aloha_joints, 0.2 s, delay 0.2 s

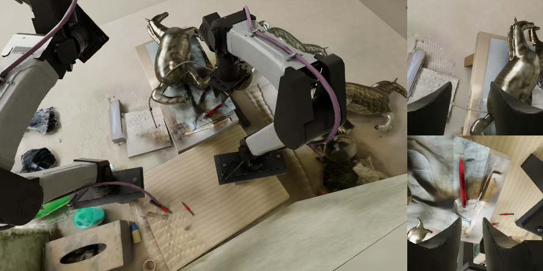R joints 17 78 59 -71 10 76, 198 -163 351, 6 -16 -98, -85 -52 3, 25. L joints -15 67 62 -29 -18 -39, 347 171 481, 84 10 -54, 35 -85 39, 47. Camera -165 -44 946, 37 -6 -93, -16 -99 0
[-0.260, 1.169, 1.079, -0.510, -0.308, -0.688, 0.54, 0.305, 1.355, 1.032, -1.238, 0.178, 1.326, 0.29]

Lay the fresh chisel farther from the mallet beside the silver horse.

[-0.260, 1.169, 1.079, -0.510, -0.308, -0.688, 0.55, 0.303, 1.350, 1.036, -1.240, 0.178, 1.324, 0.30]
